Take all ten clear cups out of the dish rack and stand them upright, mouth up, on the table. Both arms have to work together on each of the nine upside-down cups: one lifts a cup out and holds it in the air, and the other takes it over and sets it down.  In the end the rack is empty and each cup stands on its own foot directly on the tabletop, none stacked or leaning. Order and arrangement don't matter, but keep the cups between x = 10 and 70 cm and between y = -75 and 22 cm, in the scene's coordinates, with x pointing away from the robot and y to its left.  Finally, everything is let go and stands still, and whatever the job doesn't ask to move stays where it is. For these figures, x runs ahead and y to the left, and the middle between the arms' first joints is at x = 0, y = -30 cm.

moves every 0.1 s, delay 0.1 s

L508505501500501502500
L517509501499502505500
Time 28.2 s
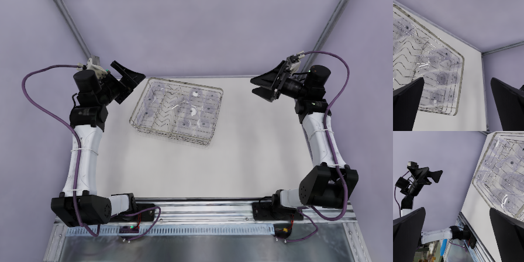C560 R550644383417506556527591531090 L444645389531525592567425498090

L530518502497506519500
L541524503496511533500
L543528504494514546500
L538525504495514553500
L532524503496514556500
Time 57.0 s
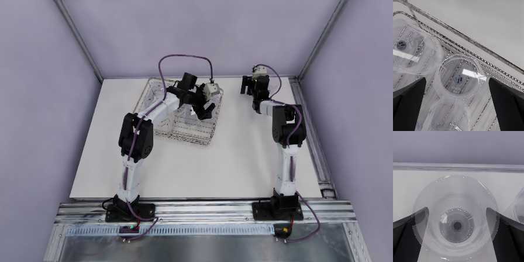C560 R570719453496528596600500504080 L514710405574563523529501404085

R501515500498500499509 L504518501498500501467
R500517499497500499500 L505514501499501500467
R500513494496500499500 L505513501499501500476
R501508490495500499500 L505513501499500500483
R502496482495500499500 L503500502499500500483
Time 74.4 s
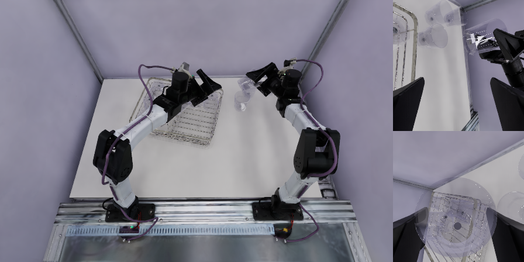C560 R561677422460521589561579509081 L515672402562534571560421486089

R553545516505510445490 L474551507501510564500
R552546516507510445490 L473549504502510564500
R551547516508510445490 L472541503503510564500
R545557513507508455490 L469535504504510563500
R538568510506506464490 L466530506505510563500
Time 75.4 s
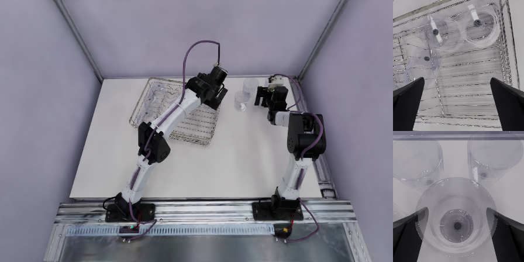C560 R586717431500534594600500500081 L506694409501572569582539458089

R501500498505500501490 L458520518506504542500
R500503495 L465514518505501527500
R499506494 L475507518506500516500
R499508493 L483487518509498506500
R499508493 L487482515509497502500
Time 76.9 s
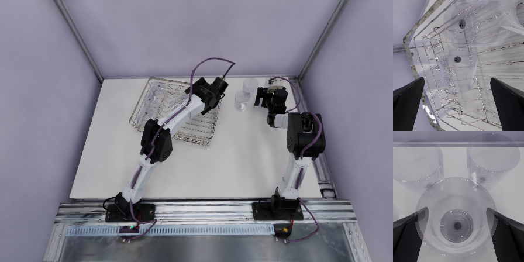C560 R586717431500529596600500500081 L494701415475562574555572458089

L502504499
L502504499
L502504499
L502503499
L502504499
L502503499
L502503499
R501505499 L495510504
R500509499 L487517509
R500512500 L481524514
R500513501 L476522518
R501510502 L480511521502501496500
R501507502 L487504520504502495500
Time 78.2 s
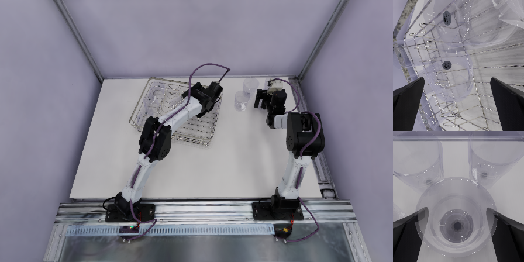C560 R585721430500531595600500500081 L488712417471564571552573456089

R500502502502500500514 L494499517504503495500
R500502502501500500509 L497499514504503495500
R500502501501500500508 L499497511503503496500
R500504501 L498497508502502496500
R500501497 L499495506502501496463
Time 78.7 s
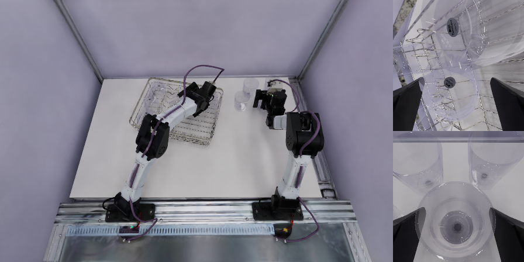C560 R586721431500528596600500500089 L484716422473563573553573457089

R500498494 L500494504501501497463
R500490489 L500495502501501497473
R500480485 L501497501500501497479
R500463480 L503486498500501497479
R499449476 L506474496500501497479
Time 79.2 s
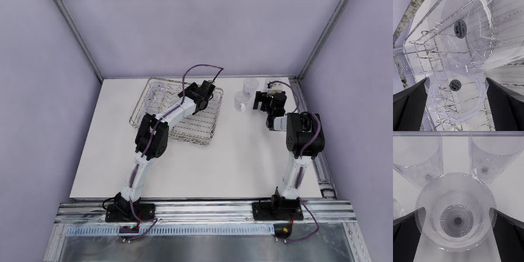C560 R585721428500530595600500500089 L483715423473563573553573457074

R494442469501499504500 L507452494
R490445462499499508500 L507430493
R483458458496498518500 L507414492503497489490
R479469458493497527500 L506414488503494480490
R477481461491496534500 L509437482502491468490
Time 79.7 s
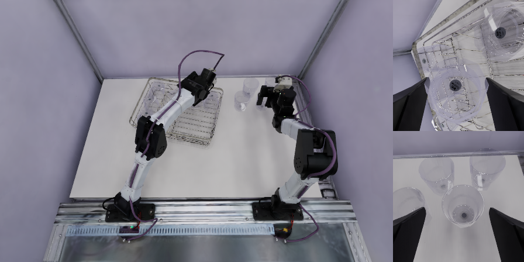C560 R583698418496524597600508502089 L485694424479561576560570460074

R477488463490495538500 L511466480499488460490
R477491464490495540500 L517499478494488456490
R476489464490495541500 L520499480496486451490
R473485465491495541500 L524487482501485445490
R473481466493495541500 L532468488509483440490
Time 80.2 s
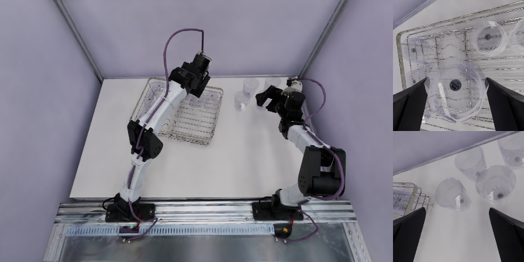C560 R575691406480525595587549505089 L489683416496568573588536470074

R474480466493495542500 L540459493514482436490
R475479467493495542500 L545459498516481435490
R476476469495496542500 L547466500515482435490
R475472470496496541500 L548471501514482436490
R475469469497496541500 L549472501514483435490
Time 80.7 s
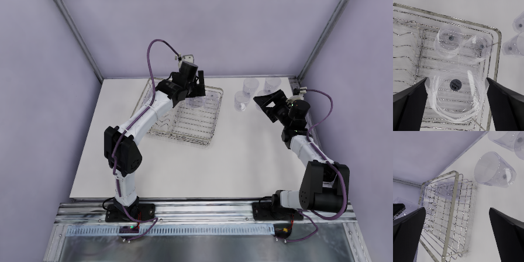C560 R566685394465520592553585502089 L496679409519557580597477494074

R475467470497496541500 L551467499515483435490
R471464469498496538500 L551462497516483434490
R467462469498496534500 L549456497517483433490
R465464477499497525500 L546453498517481433490
R469468487500499517500 L543453497517480433490
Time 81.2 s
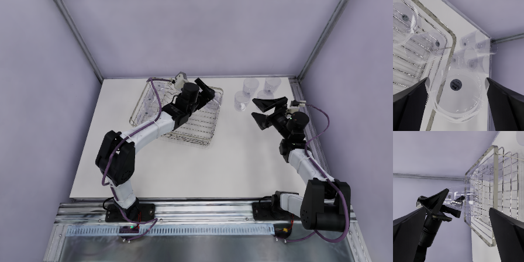C560 R556675382455505589512599500089 L510683404530535589564424508074

R481480503499502510500 L543453498516481440490
R489491513498504506500 L543463498514484448490
R497494518499505503500 L534479501509488464490
R499492519500505501500 L524487503506491476490
R500487514503504500500 L512484506505493484490
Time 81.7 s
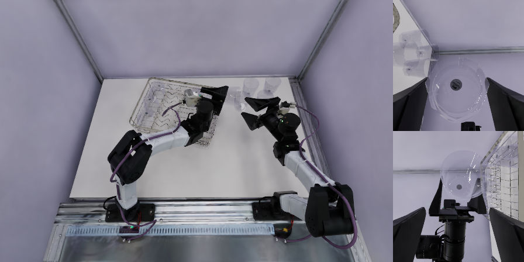C560 R548672381452503588500600497089 L527677399526508596515401505074

R501485510504504500500 L507477506505495487490
R501486507504503500500 L504478506505496490490
R502488506503503500500 L505484505504498492490
R502489506502502500500 L506487504504498494490
R502489506502502500500 L506488504504499494490
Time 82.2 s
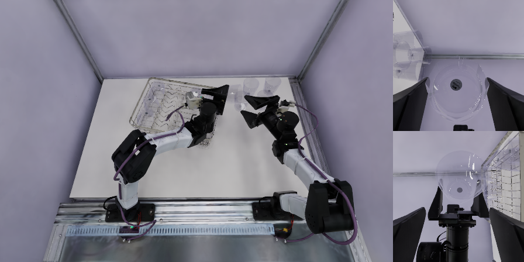C560 R548671383454502589500600498089 L527675400522505597507400504074

R501490505 L506489503503499495490
R501495503 L505495501502500497490
L504500500
R500503501 L503502499
R499503500 L501503500
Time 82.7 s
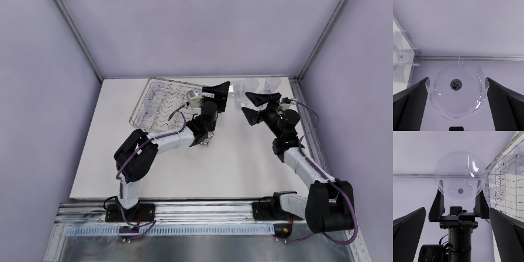C560 R548668384455500589500600500089 L529671401521500598501400500074

R499503500
hold
hold
hold
hold
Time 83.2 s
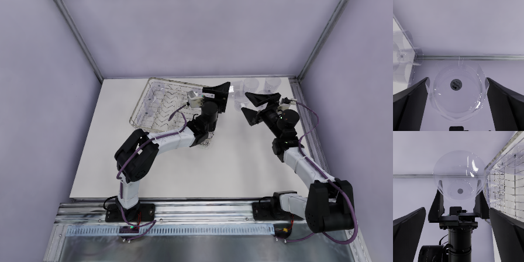C560 R548668384455500589500600499089 L529672401521501598502400500074

hold
hold
R495500512500501498500
R489501525500501497500
R484501536501501497500
R483503541501501497500
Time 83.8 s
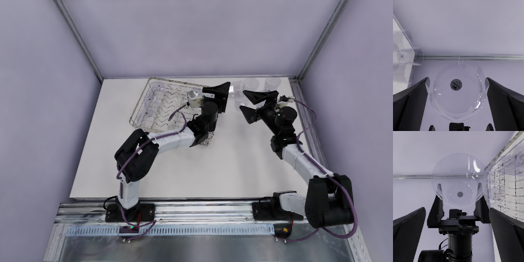C560 R545669389455502589500600498089 L529672401521501598502400500074

R487500535503502498500
R490493529505502498500
R494492519505502499500
R497493513505502499500
R499494508505502499472
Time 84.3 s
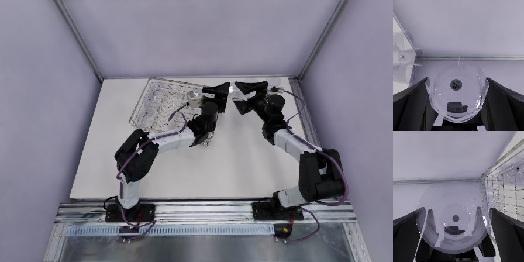C560 R540671400455505589501600495089 L529672401521501598502400501074

R500493505505501499472
R500494503504501499478 L501498499
R501494503504501499479 L501498499
R501494502504501499479 L501498499
R501494502504501499490 L501498499
R501494502504501499490 L501498499500501499514
